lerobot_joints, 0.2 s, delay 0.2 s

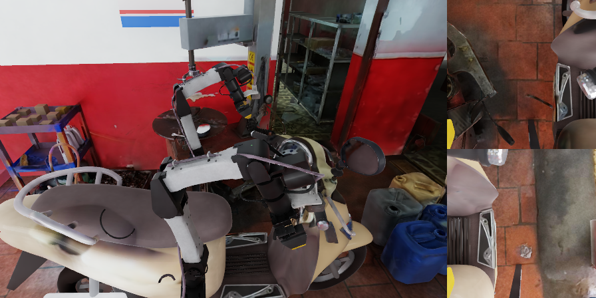R joints -13 78 98 -84 -5 -10, 276 -358 298, 45 -2 -89, -2 -100 1, 94. L joints 13 77 99 -84 6 11, 278 356 307, 48 1 -88, 2 -100 -1, 94. Camera 57 -787 817, 8 84 -53, 100 -9 0
{"right_j1.pos": -13.1, "right_j2.pos": 77.5, "right_j3.pos": 97.9, "right_j4.pos": -83.8, "right_j5.pos": -4.6, "right_j6.pos": -10.4, "right_grip.pos": 100, "left_j1.pos": 12.8, "left_j2.pos": 77.3, "left_j3.pos": 98.7, "left_j4.pos": -83.5, "left_j5.pos": 5.9, "left_j6.pos": 10.8, "left_grip.pos": 100}

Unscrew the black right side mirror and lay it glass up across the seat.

{"right_j1.pos": -8.5, "right_j2.pos": 72.2, "right_j3.pos": 91.9, "right_j4.pos": -74.4, "right_j5.pos": -4.4, "right_j6.pos": 0.8, "right_grip.pos": 90, "left_j1.pos": 8.2, "left_j2.pos": 77.7, "left_j3.pos": 99.2, "left_j4.pos": -83.8, "left_j5.pos": 3.9, "left_j6.pos": 15.5, "left_grip.pos": 100}
